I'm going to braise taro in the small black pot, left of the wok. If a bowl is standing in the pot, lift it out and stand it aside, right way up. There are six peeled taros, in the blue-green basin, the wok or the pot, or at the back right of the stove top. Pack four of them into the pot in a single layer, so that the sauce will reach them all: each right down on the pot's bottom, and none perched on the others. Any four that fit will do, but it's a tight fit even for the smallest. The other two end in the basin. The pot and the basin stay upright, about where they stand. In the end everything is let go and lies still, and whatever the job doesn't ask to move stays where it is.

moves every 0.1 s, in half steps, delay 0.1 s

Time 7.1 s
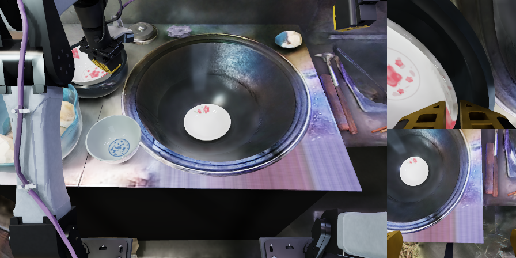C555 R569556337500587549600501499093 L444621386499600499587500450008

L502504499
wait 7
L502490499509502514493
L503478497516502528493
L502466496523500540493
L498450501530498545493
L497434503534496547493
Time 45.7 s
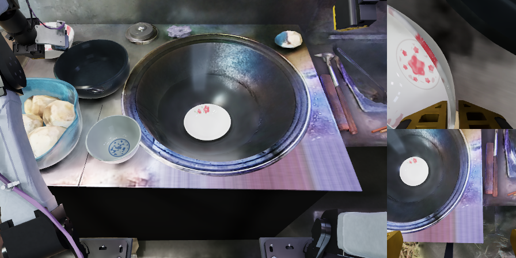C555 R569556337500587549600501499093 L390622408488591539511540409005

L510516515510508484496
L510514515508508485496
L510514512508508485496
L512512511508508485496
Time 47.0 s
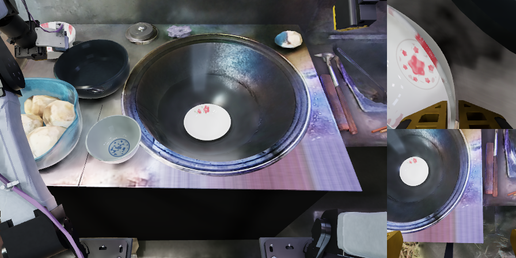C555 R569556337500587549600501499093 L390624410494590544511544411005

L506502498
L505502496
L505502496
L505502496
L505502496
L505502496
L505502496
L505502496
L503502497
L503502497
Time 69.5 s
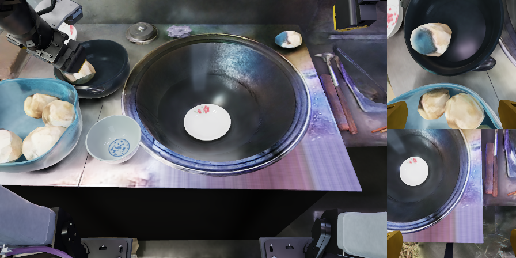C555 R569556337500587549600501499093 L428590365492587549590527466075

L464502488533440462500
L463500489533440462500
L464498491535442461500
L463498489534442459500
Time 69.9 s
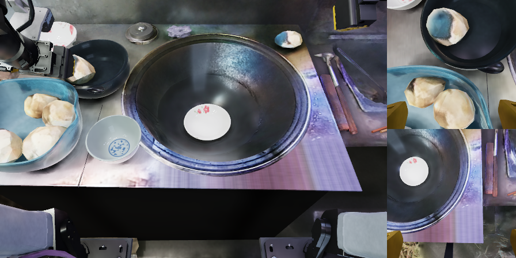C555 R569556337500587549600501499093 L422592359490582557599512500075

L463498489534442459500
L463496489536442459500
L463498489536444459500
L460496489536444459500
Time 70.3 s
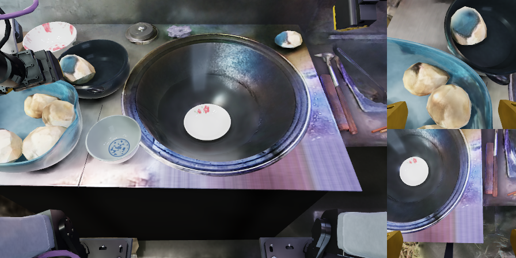C555 R569556337500587549600501499093 L416595354487575564595490531075

L458494490539446460500
L459494488539448460500
L459494488541448458500
L459492488542448460500
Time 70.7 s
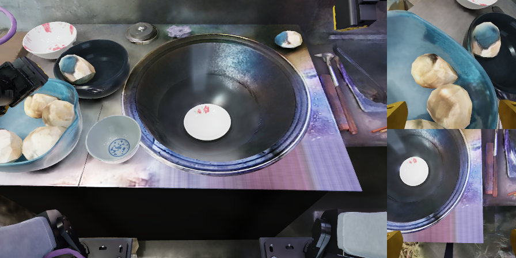C555 R569556337500587549600501499093 L409597348481569570577466554075

L462492492540456464500
L466490494536462468500
L473484502531472477500
L478482505526478484500
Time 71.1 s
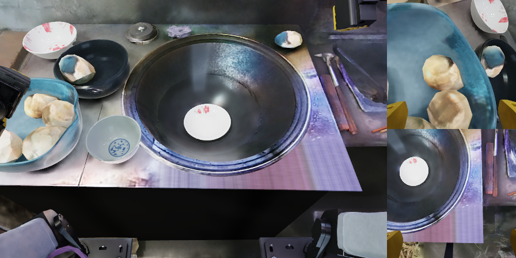C555 R569556337500587549600501499093 L404599344476562575553444564075

L486484509519488492500
L491486510513494497500
L493488511508498501500
L495488509507500502500
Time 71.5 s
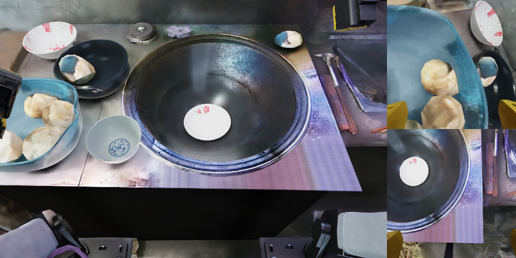C555 R569556337500587549600501499093 L402598343474558577544436563075

L495492507505500503500
L495492507504500505500
L495494507
L495496504
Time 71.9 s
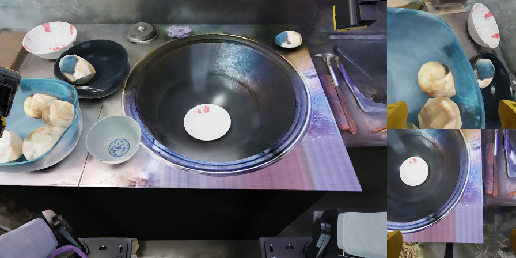C555 R569556337500587549600501499093 L402597344474556578544435562075

hold
hold
hold
hold
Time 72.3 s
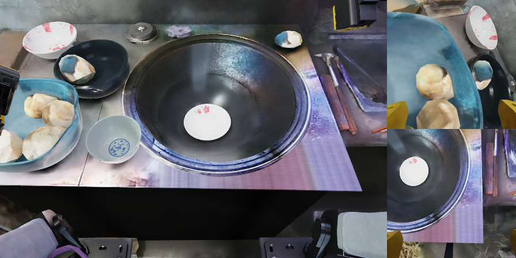C555 R569556337500587549600501499093 L402597345473555579545435561075

L502530514489506499500
L503556529479514497500
L501576538472518497500
L497568547473520499500
L494542552481520503500
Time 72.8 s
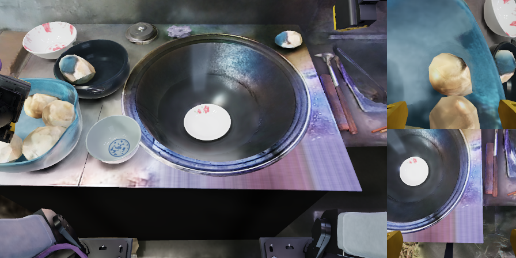C555 R569556337500587549600501499093 L402609346480567572544441568075

L491528555487516503500
L493510542494512502500
L497512537494510502500
L497512534494508499500
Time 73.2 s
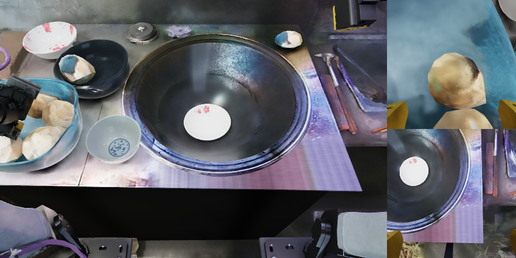C555 R569556337500587549600501499093 L401616352485573567547446570075

L497516537494508499500
L499510530496506501500
L498506525496506501500
L496504524496504501500
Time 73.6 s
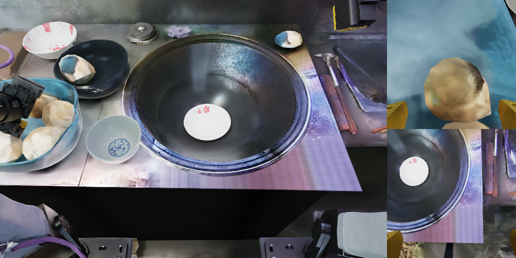C555 R569556337500587549600501499093 L400620355488575565548447570075

L495506525496504501500
L497510521494504499500
L497510521494504499500
L497510521494504499500
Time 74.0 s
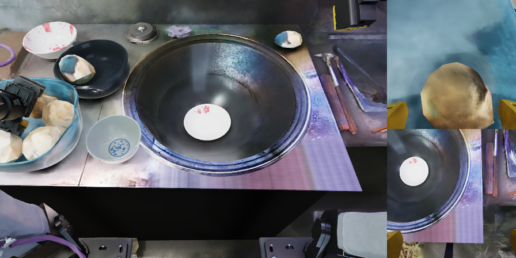C555 R569556337500587549600501499093 L400621357489576564547448571075

L498506520496504501500
L502502514
L502498512
L500498510
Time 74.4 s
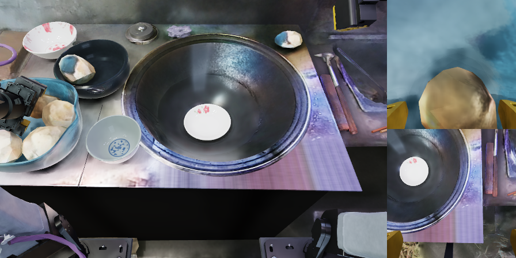C555 R569556337500587549600501499093 L399623358490577563547448571075

L500498510
L500498510
L502500509
L503504503
L503506497
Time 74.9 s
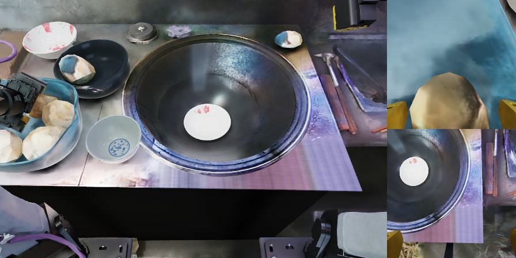C555 R569556337500587549600501499093 L399622360490576564549448570075

L502506493
L502504493
L502502496
hold
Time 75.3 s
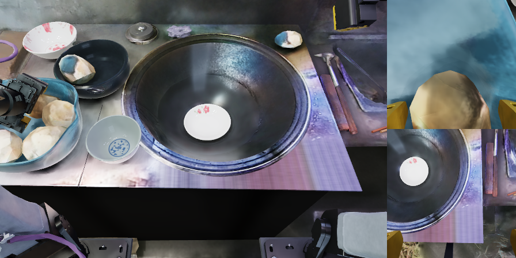C555 R569556337500587549600501499093 L399622360490577563549449570075

hold
L500498500502500499460
L498498501502500499460
L498498501502500499460
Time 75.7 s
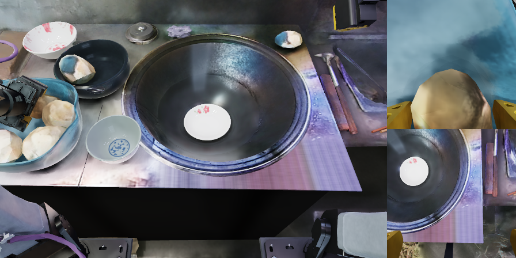C555 R569556337500587549600501499093 L400623359490578562549449571065

L498498501500500500460
L498498501500500500460
hold
hold
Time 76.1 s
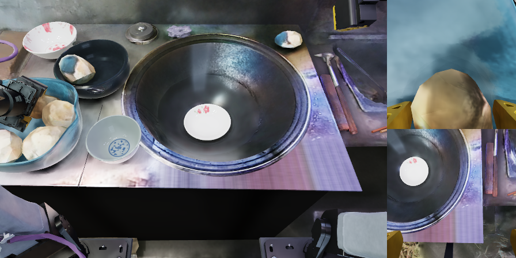C555 R569556337500587549600501499093 L399623359490578562549449571065

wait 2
L486472502508498504490
L474448503514494507490
L464422504520492512490
L455398506526490515490
L451380510531490518490
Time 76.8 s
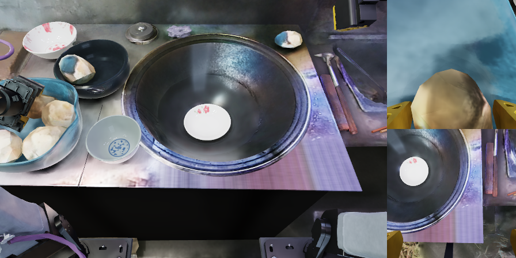C555 R569556337500587549600501499093 L397621359488577562548449572065

L449374514534492522490
L451378512531492521490
L452382508531492521490
L466368515523500528490
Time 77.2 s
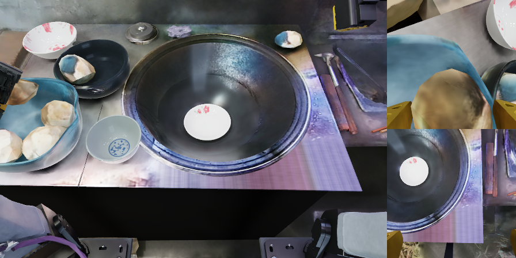C555 R569556337500587549600501499093 L391607360480569569548445569065

L478354521519508536490
L509358542508526548490
L539376553498540554490
L571414566489552556490
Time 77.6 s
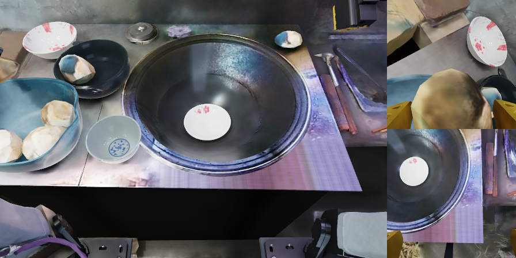C555 R569556337500587549600501499093 L388591364474562574560450563065

L583444572485556557490
L581472573483556558490
L578490578482554559490
L576500579483554561490
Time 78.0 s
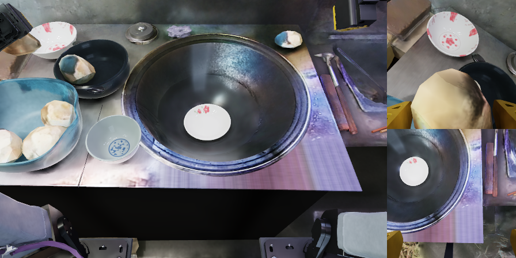C555 R569556337500587549600501499093 L403583376483563576587473542065

L576498582489554561490
L573502585493552563490
L572508586496552563490
L570520587496552563490
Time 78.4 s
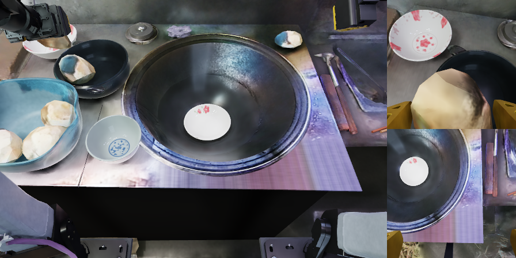C555 R569556337500587549600501499093 L418588389489567573599501514065

L568526589497552565490
L556526583503546560490
L547522575506542555490
L530506564513530544490
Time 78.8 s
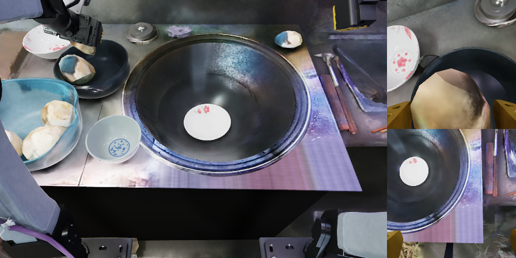C555 R569556337500587549600501499093 L431599399492572569595527483065

L517490558515522534490
L506470547519512523490
L500460541520506515490
L497458534520502509490
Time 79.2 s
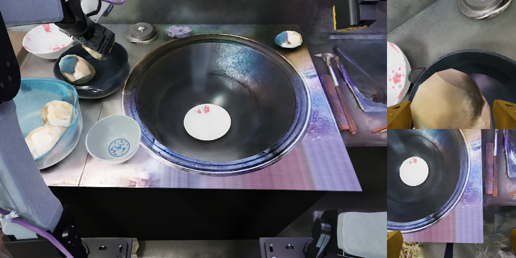C555 R569556337500587549600501499093 L435604403491573568587539470065

L497462531521500506490
L499466527519498505490
L499468527518498503490
L501472523515498503490
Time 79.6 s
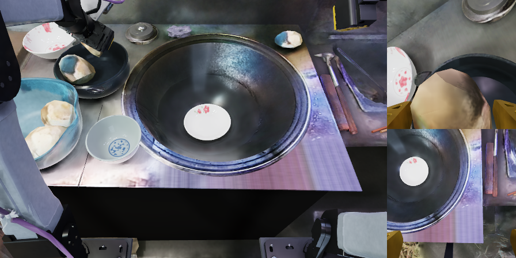C555 R569556337500587549600501499093 L434602405489571570586542470065

L500478518511500501490
L500484513508500501490
L499488508
L500494503
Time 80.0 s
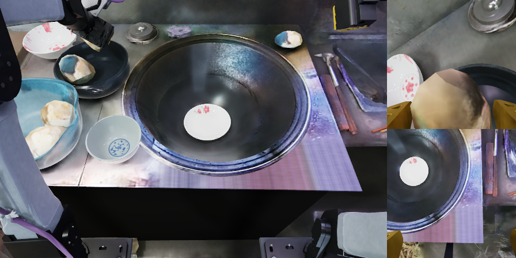C555 R569556337500587549600501499093 L435600407488567573585545473065

hold
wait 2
L501530502493500498490
L502560506487498497490
L503560503487498497490
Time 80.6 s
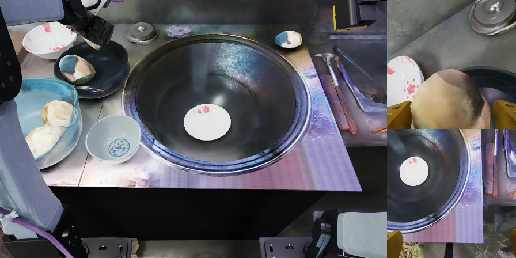C555 R569556337500587549600501499093 L434600408488567574585545473065

L497576500485498497490
L492570496485496497490
L490558498487496497490
L482552497489494496490
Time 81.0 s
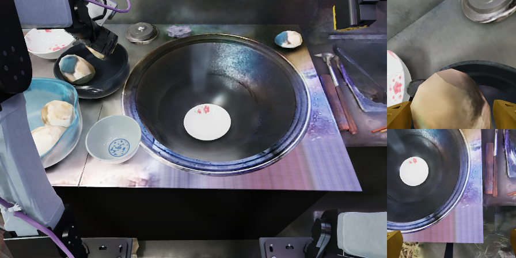C555 R569556337500587549600501499093 L434610409489571569585543470065

L476542496492492496490
L476530496493492498490
L473530496495492497490
L472530495495492497490
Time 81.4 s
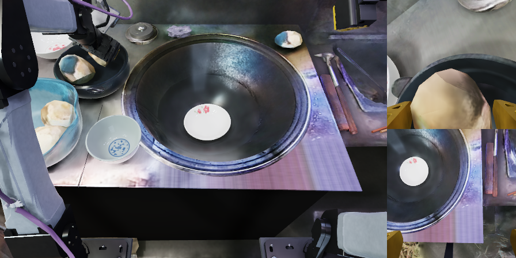C555 R569556337500587549600501499093 L434616409488574566586541469065

L472530495492492496490
L474532493492492496490
L475528495492492496490
L475528492492492496490
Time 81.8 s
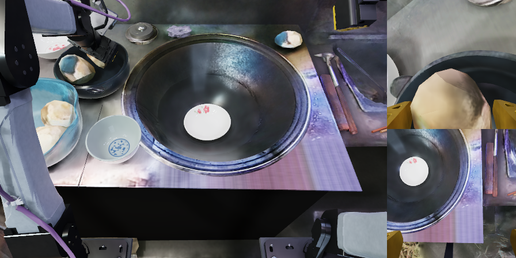C555 R569556337500587549600501499093 L432618410487575566586541470065

L476526494493492495490
L479526494493494495490
L479526494493494495490
L481526493492494496490
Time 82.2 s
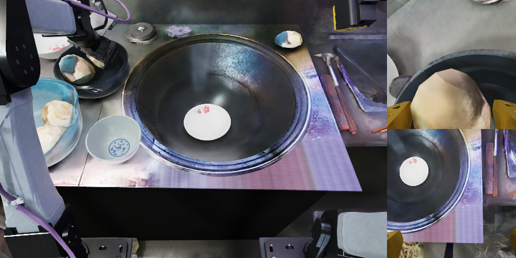C555 R569556337500587549600501499093 L432618410487575565586541470065

L482526491492494496490
L482526491493494495490
L482526491495494497490
L484526490495494497490
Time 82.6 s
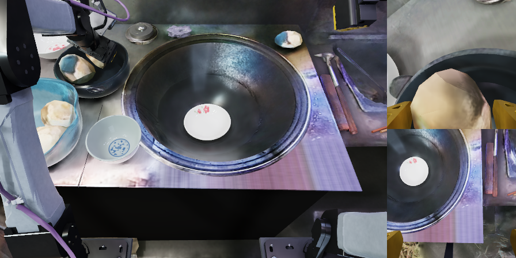C555 R569556337500587549600501499093 L431619410487575565586541470065

L494516492495496497490
L502504493
L505504493
L505504493
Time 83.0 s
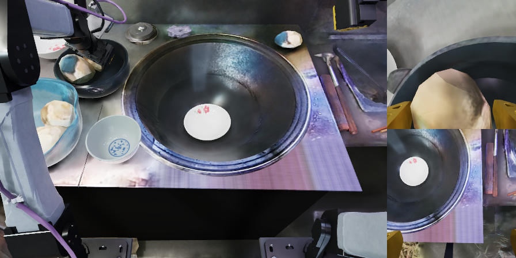C555 R569556337500587549600501499093 L429621410486576563587540472065

L505504493
L503504495
L503504495
L503504495
L503504495
L503504495
L503504495
L503504495
L503504495
L502504496
L501504494
L501504494
L502504496
L502504496
L499504496
L499502496498500501514
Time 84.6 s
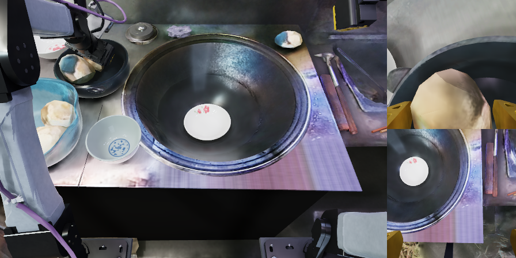C555 R569556337500587549600501499093 L429621410486576563588539472065

L499504496498500501511
L502504496498500501510
hold
hold
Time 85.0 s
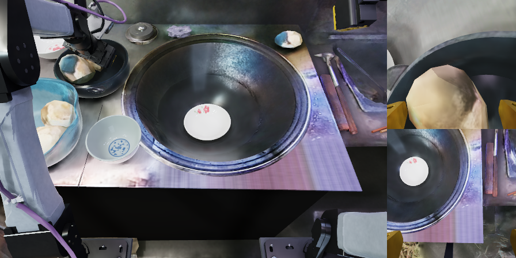C555 R569556337500587549600501499093 L429622409486577562588539472076

hold
L501482486503500500500
L504464471506502501500
L510442453
L516420445503502500500
L527394439498504501500
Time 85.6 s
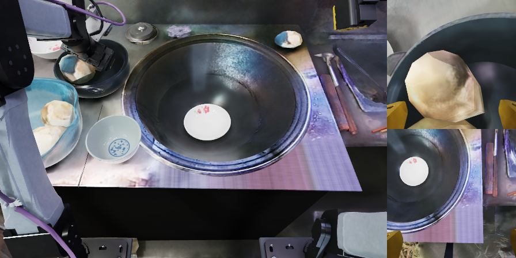C555 R569556337500587549600501499093 L429620404485578561588539471076

L538380430493506501500
L545380413486506499500
L543384405480506501500
L535396414480504501500
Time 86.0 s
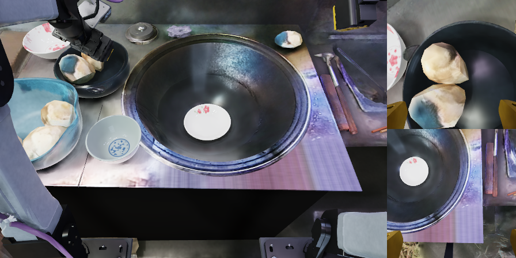C555 R569556337500587549600501499093 L434603394488580558587537467076

L530402423483502501500
L521422438486500502500
L516440448488498502500
L507458465494498502500
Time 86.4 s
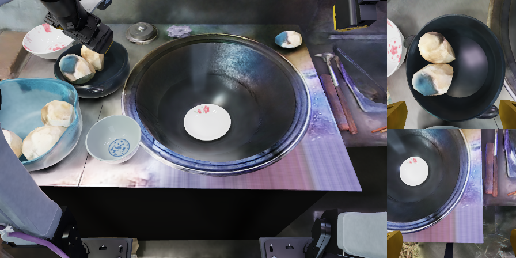C555 R569556337500587549600501499093 L439591384489585551585534461076

L503468479
L501468492
L502464499508498501500
L501462502510498500500
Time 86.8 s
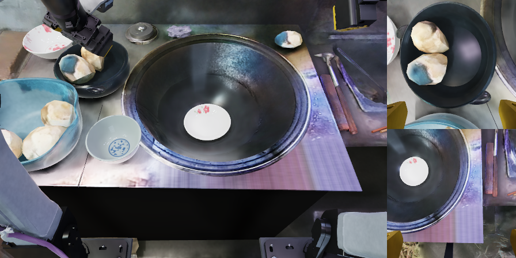C555 R569556337500587549600501499093 L440591380489588546585533459076

L503462503510498500500
L503464503510498500500
L503474503507498499500
L501490502
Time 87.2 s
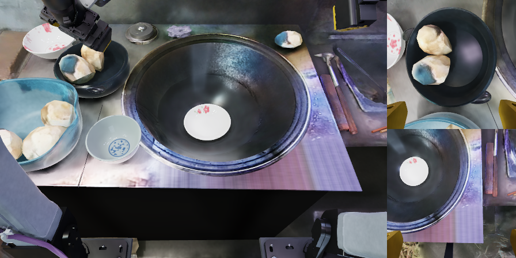C555 R569556337500587549600501499093 L440587380488586549585534461076

hold
L498506501
L498506501
L500506500
L498506501
L498506501
L498504501
L498504501
L498504501
L498504501
L498504501
L500504500
L501504502
L501504502
L500504500
L500506500
L500506500
L500506500
R505526540504502499500 L467522470488512492510
